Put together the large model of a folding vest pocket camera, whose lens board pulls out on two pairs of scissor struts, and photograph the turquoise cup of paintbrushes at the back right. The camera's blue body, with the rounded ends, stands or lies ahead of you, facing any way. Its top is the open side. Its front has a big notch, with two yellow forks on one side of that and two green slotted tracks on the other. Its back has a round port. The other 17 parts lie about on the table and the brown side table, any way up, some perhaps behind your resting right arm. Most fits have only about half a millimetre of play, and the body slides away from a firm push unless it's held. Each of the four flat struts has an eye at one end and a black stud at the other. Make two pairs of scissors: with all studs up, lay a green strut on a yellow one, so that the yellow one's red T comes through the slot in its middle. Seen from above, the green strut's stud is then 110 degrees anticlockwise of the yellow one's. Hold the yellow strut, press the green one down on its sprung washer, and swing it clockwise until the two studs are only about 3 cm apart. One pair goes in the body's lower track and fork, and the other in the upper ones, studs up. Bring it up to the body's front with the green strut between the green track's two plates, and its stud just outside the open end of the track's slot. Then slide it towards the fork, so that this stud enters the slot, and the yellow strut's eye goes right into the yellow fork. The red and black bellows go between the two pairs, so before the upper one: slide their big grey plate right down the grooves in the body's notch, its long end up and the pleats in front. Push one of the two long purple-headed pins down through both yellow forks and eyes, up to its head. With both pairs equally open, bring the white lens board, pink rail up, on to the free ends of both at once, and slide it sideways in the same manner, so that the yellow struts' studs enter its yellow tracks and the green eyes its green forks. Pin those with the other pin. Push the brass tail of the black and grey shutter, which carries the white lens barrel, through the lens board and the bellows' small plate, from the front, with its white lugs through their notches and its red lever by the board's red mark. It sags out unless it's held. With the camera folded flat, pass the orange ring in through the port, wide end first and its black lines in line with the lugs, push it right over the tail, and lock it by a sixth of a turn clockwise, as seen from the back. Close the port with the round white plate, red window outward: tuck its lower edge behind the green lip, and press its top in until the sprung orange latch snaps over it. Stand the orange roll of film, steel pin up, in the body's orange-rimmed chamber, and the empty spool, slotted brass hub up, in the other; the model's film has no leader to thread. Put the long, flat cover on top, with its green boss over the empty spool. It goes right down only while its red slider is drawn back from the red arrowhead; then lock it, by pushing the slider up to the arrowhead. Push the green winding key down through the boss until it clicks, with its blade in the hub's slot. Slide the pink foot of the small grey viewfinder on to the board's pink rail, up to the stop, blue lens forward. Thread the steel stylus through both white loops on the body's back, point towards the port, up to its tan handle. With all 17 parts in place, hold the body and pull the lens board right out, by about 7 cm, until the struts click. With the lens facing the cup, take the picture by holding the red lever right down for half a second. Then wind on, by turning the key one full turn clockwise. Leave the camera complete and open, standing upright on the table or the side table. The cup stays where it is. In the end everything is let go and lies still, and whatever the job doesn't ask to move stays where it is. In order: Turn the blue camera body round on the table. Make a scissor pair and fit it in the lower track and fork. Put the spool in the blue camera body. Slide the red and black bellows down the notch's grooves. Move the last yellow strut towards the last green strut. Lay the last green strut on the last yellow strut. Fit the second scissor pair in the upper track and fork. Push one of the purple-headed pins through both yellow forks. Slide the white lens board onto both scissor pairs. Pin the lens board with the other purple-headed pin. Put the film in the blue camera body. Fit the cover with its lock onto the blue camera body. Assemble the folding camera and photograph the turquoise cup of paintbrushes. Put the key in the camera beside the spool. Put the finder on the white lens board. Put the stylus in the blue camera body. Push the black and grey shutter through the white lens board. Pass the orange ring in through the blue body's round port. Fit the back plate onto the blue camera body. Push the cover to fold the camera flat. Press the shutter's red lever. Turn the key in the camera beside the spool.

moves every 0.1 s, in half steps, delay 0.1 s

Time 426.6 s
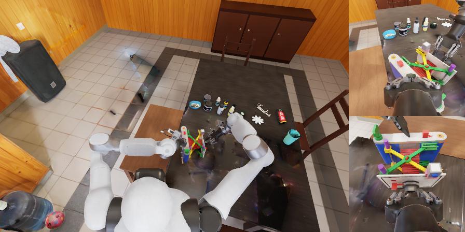C551 R567779413449586496492500600036e601671338 L530762411541569559582500443000e409705364

R511500501 L490526492
R505500503 L492526492
L492526492
L490526492
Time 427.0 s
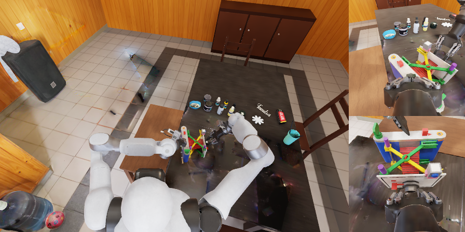C551 R568780413449586496493500600036e601671338 L530762411541569559582500443000e409705364

L490526492
L492526492
L492526492
L490526492
R500500500500500500514 L490526492
R498500501500500500514 L492526492
R498500501500500500512 L492526492
L490526492
R513474501 L490526492
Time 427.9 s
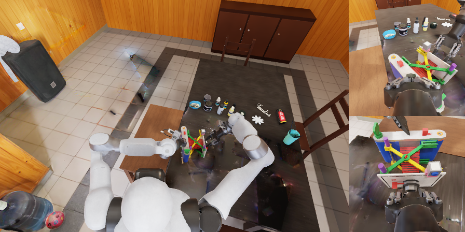C551 R568780413449586496492500600048e602671338 L530762411541569559582500443000e409705364

R528448503 L492526492
R523458508 L492526492
R506484507 L490526492
L490526492
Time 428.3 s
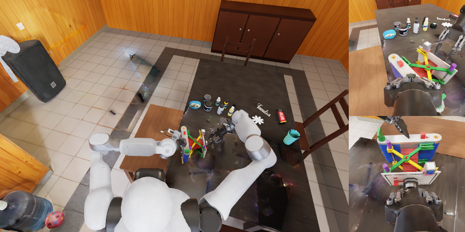C551 R572773413449586496493500600048e603669336 L530762411541569559582500443000e409705364

L492526492
L492526492
L490526492
L490526492
L492526492
R496494485e509494487 L492526492
R487482450500500506500e532484450 L490526492
R475474422501500512500e550480423 L490526492
R471480431503498512500e542486431 L492526492
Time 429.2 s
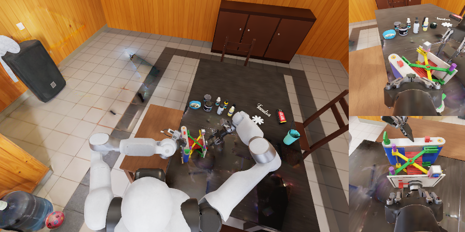C551 R570771407447584496493500600048e606668331 L530762411541569559582500443000e409705364

R478490464502498506500e519494468 L492526492
R493498489 L490526492
L490526492
R502502501 L492526492
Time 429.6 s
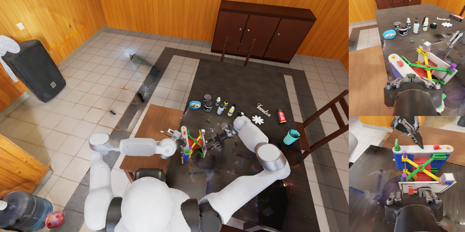C551 R567769400443582496491498600048e610666323 L530762411541569559582500443000e409705364

L492526492
L490526492
L490526492
L492526492
L492526492
R502502499500500500460 L490526492
R502500499500500500460 L490526492
R500500500500500500463 L492526492
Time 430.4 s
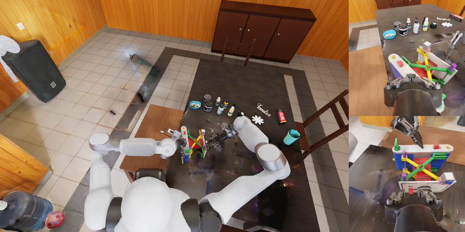C551 R567769400443582497492498600028e610666323 L530762411541569559582500443000e409705364

R500500500500500500483 L492526492
L490526492
L490526492
L492526492
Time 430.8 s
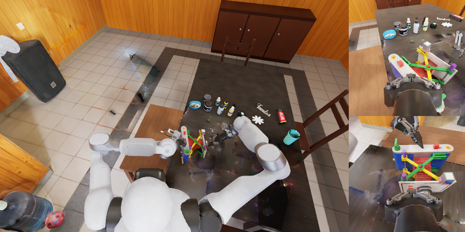C551 R567769400443582497492498600000e610666324 L530762411541569559582500443000e409705364

L492526492
L490526492
L490526492
R500510500 L492526492
R500518500 L492526492
R500522500 L490526492
R500518500 L490526492
R500516500 L492526492
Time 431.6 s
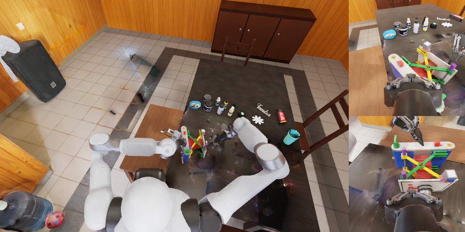C551 R568772400443582497492499600000e610667324 L530762411541569559582500443000e409705364

R498514501 L492526492
R498512501e490496511 L490526492
R498512501e489494511 L490526492
R500510500 L492526492
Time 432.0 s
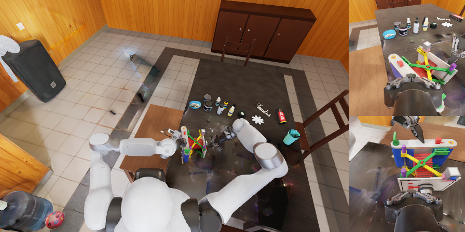C551 R567775400443582497492498600000e610668326 L530762411541569559582500443000e409705364

R501510502 L492526492
R500508500 L490526492
R500508500 L490526492
R501510502 L492526492
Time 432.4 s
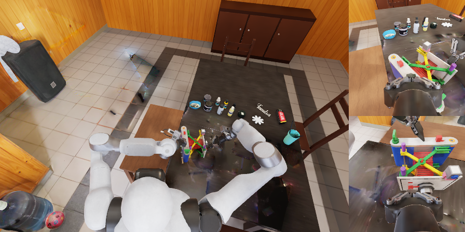C551 R568777401443582497492498600000e609668327 L530762411541569559582500443000e409705364

R501510502 L492526492
R499510502 L490526492
R497508503 L490526492
R497508503 L492526492
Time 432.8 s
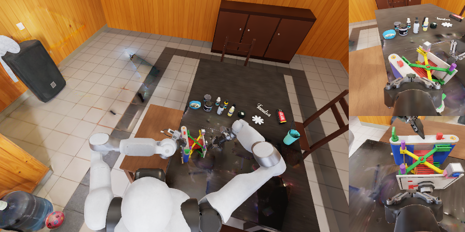C551 R568778401444583497492499600000e609668328 L530762411541569559582500443000e409705364

R497508503 L492526492
R497510503 L490526492
R499508502e490496511 L490526492
R498504501e492494508 L492526492
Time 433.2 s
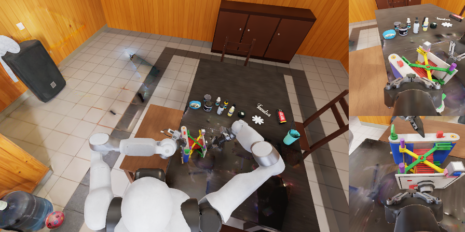C551 R568780401443582496492499600000e608669329 L530762411541569559582500443000e409705364

L492526492
L490526492
L490526492
L492526492
L492526492
L490526492
L490526492
L492526492
L492526492
L490526492
L490526492
L492526492
L492526492
L490526492
R499480498 L490526492
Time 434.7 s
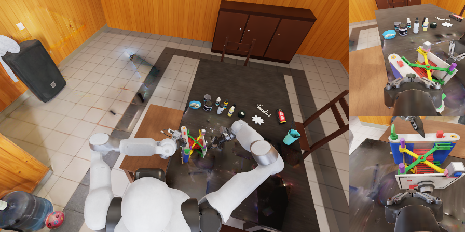C551 R568780401443582497492498600000e607668329 L530762411541569559582500443000e409705364

R498456494 L492526492
R497440497 L492526492
R497440497 L490526492
R497466497 L490526492
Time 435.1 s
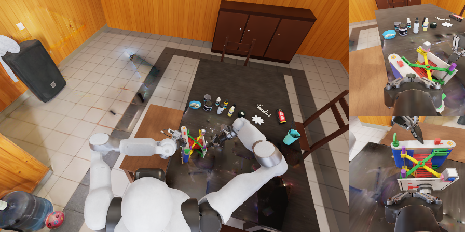C551 R568772401444583497492498600000e608665326 L530762411541569559582500443000e409705364

R498488499 L492526492
R497500497 L492526492
L490526492
L490526492
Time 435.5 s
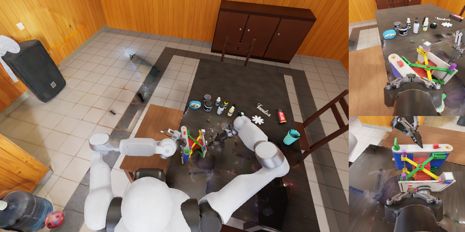C551 R568769401444582497492498600000e608663325 L530762411541569559582500443000e409705364

L492526492
L492526492
L490526492
L492500494
L495474497499500502500
L502448501
L507428504503500497500
L509450502
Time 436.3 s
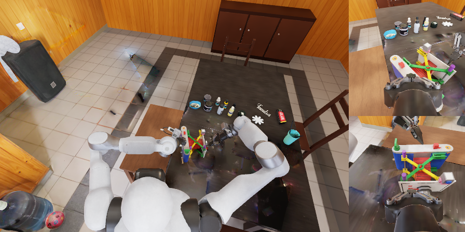C551 R567769401443582497492498600000e608663325 L529757410540571559582501443000e409702364

L506482498e500478500
L503500497e500486500
hold
hold
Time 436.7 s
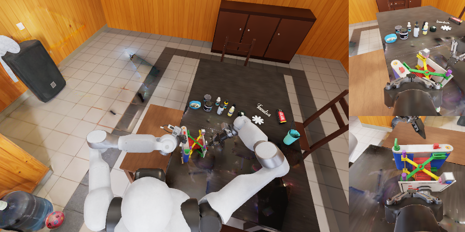C551 R567769401443582497492498600000e608663325 L530752411540570559582500443000e409698364

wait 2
L475492515502496499500e482496494
L409472555507484504500e445482479
L328444599515470509500e402466458
L273422612519460509500e378460437
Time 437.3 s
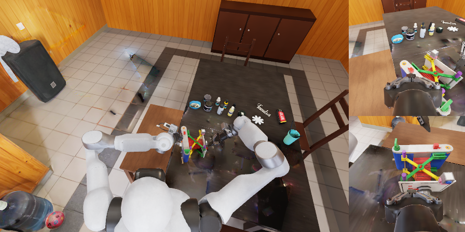C551 R567769401443582497492498600000e608663325 L513747421532568566588505453000e399695359

L258414595519458509500e376462423
L291422563517466508500e400470425
L364446532510478506500e436482447
L443476511505490503500e475492478
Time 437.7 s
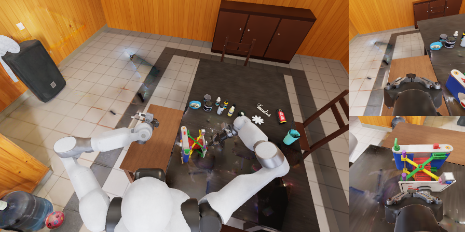C551 R567769401443582497492498600000e608663325 L474734435512562578596514475000e381690348

L492494500
hold
hold
hold
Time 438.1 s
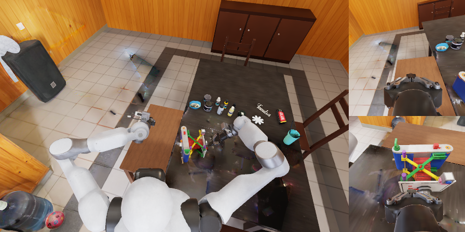C551 R567769401443582497492498600000e608663325 L470733436509561579596514477000e378689346

R500502500501498498500e498498501
R503506503506494492500e493490504
R505512511512488482500e486480508
R507514517516480475500e476470511
R506512523521472470500e468462513
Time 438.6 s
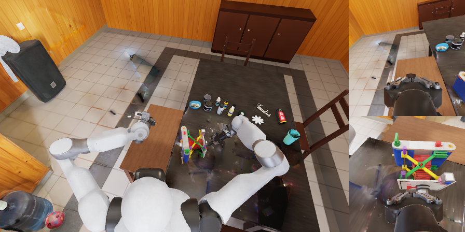C551 R569771402451587499486493599000e606660326 L470732436509561579596515477000e378689346

R510506528526466464500e462454512
R506498531528460464500e455448510
R500488533530454463500e450444507
R494480533530450465500e445440502
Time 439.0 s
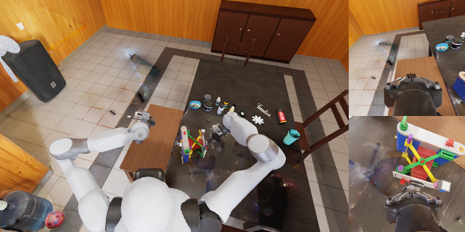C551 R571771409474596507458482589000e598651328 L470732436509561579596515477000e378689346

R485474529529446468500e441438497
R481470522527444468500e440440493
R473470509521442472500e439442489
R468472496516444475500e440446485
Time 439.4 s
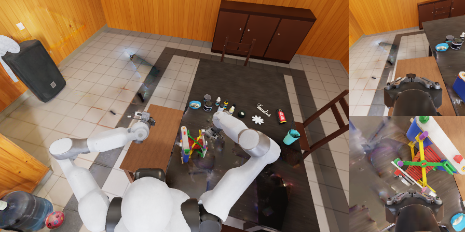C551 R568766416492597522423480561000e586640328 L470732436509560579596515477000e378689346

R469476485511448479500e444452484
R471480477508452481500e447458481
R478484473504458484500e454464481
R482490472501466487500e461472485
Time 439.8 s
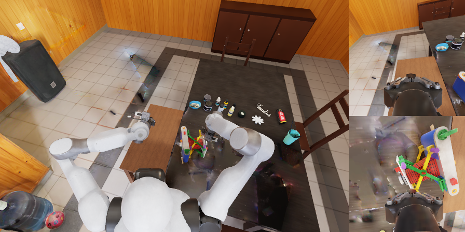C551 R562761414497596529404489527000e575630325 L470732436509560579596515477000e378689346

R489494476497476490500e470480489
R495498481498486494500e482488494
R500500492e493496496
hold
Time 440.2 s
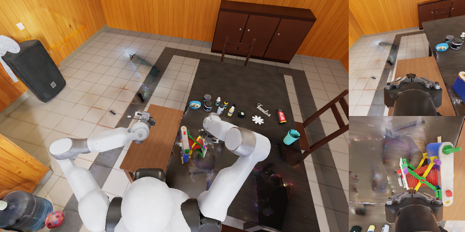C551 R560760410498596529401494512000e570627323 L470732436509560579596515478000e378689346

hold
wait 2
R499498502e496498501
R495492512503494497500e494498500
R488486524509484496500e491496498
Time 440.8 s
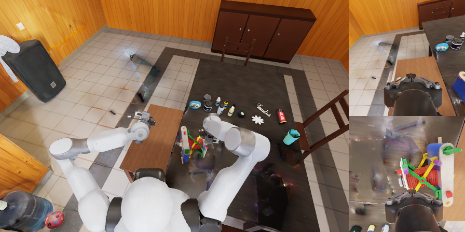C551 R560759411498596529401495510000e569626322 L470732436509560579596515478000e378689346

R478478535515476496500e487494497
R469472539517470495500e484490494
R460468537517462493500e482490494
R449466534518456491500e480488493
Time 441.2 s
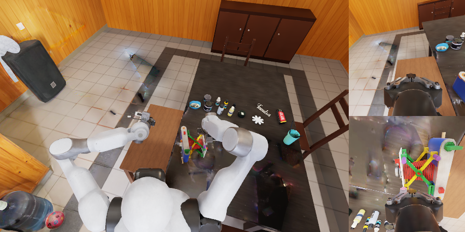C551 R555755418495592538400498491000e567625322 L470732436509560579596515478000e378689346

R437464527518450491500e475488492
R427468513514442492500e473488491
R423474498510438491500e473488491
R426482478505436488500e473488491
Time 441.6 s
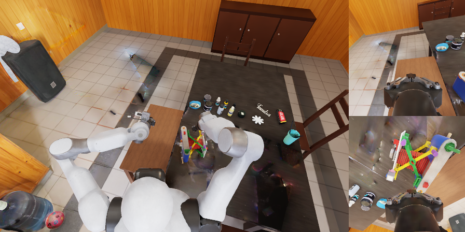C551 R541748422484588545412507454000e562622320 L470732436509560579596515478000e378689346

R430490461500434485500e472488489
R438496444498434484500e472488489
R451504430493434483500e472488489
R468510419487438481500e474490488
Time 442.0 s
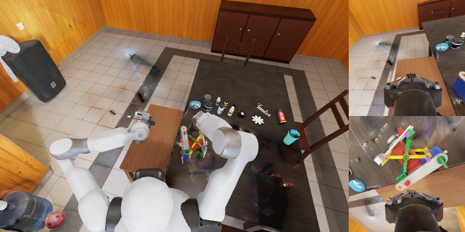C551 R528747413474590534445515418000e556620318 L470732436509560579596515478000e378689346

R486512417484442479500e475492490
R501510419484448477500e477492490
R515510424484454477500e479492489
R522506434485462481500e481494491
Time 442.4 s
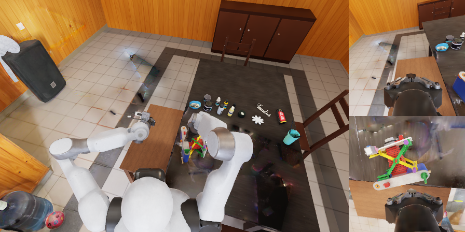C551 R527750396479597512485509402000e551618316 L470732436509560579596515478000e378689346

R526504448487470483500e486496493
R523502463490478486500e490496494
R511500479494488493500e495498497
R504500491e497498497
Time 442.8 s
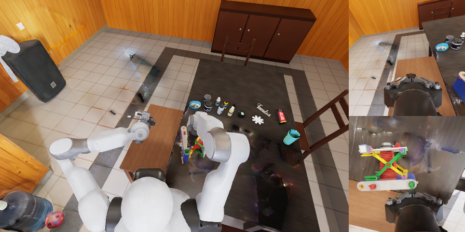C551 R532750386489599501506501400000e548618315 L470732436509560579596515478000e378689346

hold
hold
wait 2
R498506501500500500519
R498512501500500500519
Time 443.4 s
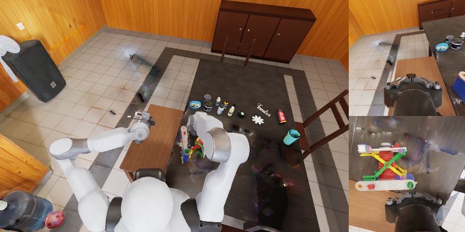C551 R532750385489599500507501400001e549618315 L470732436509560579596515478000e378689346

R498514499500500500516e546510511
R498514499500500500505e563514510
R494508500
R494508500
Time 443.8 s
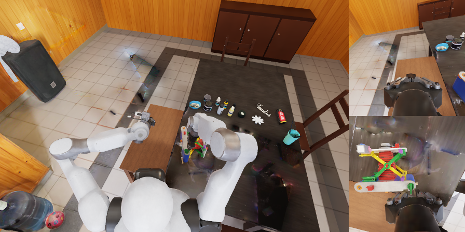C551 R532753385489599500507501400019e556619316 L470732436509560579596515478000e378689346

R498510501e544514511
R498512499e557518512
R493510498
R494510500
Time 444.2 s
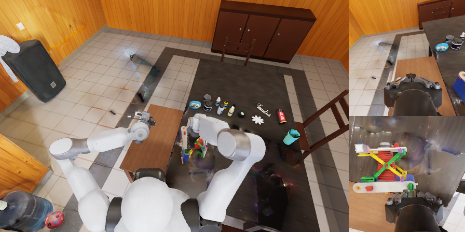C551 R532754385489599500507501400019e562621318 L470732436509560579596515478000e378689346

R498510501
R498510499e534516510
R498510499e538518511
R494510500
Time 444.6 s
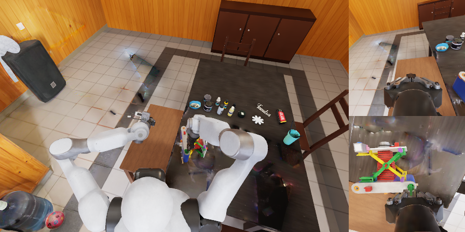C551 R532756385490599500507501400019e565623319 L470732436509560579596515478000e378689346

R496510499
R500510500
R500508500e514508507
Re514508505
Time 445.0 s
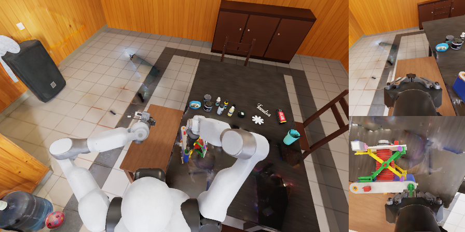C551 R531758385489599500507501400019e567624320 L470732436509560579596515478000e378689346

hold
hold
R500502500500500500481
R500502500500500500481
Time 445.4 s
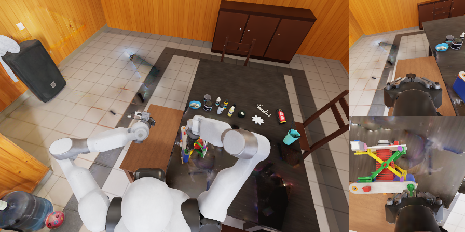C551 R531758385489599500507501400015e569625321 L470732436509560579596515478000e378689346

R500502500500500500489
R500502500500500500495
R500502500500500500495
R500502500500500500495
R500502500500516500495
R500502500500532500495
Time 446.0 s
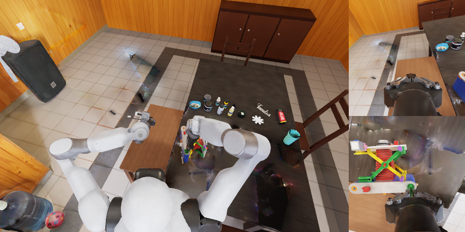C551 R531758385489599500504501400007e569625321 L470732436509560579596515478000e378689346

R500502500500538500495
R500502500500538500495
R500502500500536500495
R500502500500536500495e501498496
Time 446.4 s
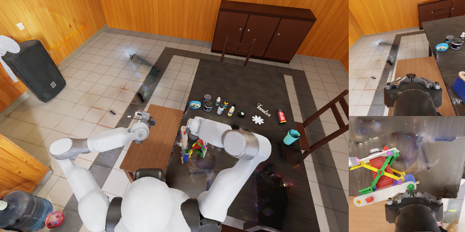C551 R531758385489599503477500403007e569625320 L470732436509560579596515478000e378689346

R500502500500538500495
R500502500500538500495
R499502498499536498495
R501502498501536498495e457482493
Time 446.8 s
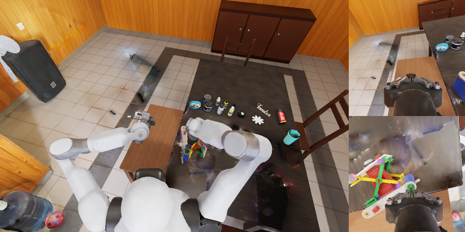C551 R531758385490599506450500413007e568624319 L470732436509560579596515478000e378689346

R502502499502536499495e450480490
R502502499500536500495
R502502499500538500495
R502502499499538498495
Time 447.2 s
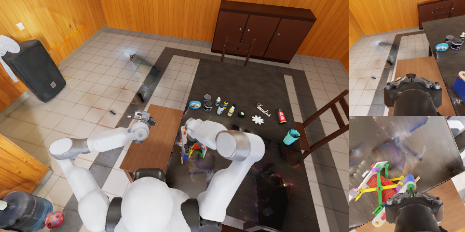C551 R531758385492599508429500430007e560621318 L470732436509560579596515478000e378689346

R503502497499538498495
R503502497499538498495
R504502499500538500495e489498499
R504502499500536500495e500500500
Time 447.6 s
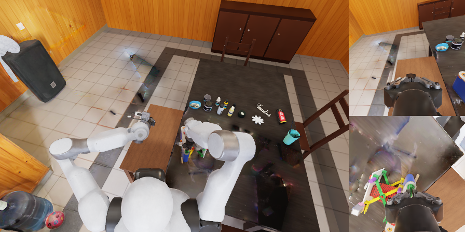C551 R531758385495599510412501453007e553619317 L470732436509560579596515478000e378689346

R501502498500536500495
R501502498499538498495
R504502499499538498495e490500503
R504502499499538498495e509504504
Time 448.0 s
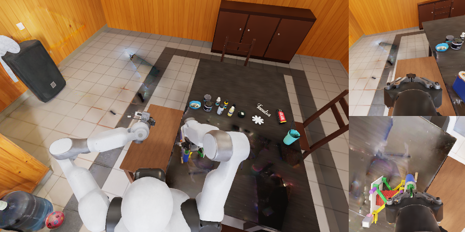C551 R530758385498599511402501480007e549618316 L470732436509560579596515478000e378689346

R502502499500538500495
R502502499500538500495
R502502499500538500495e497502505
R502502499499538498495e515504509
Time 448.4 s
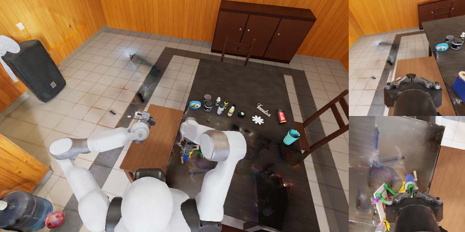C551 R531758385501599511400500508007e547618317 L470732436509560579596515478000e378689346

R502502499500538500495
R502502499500536500495
R502502499500538500495e515506510
R502502499499538498495e533510514
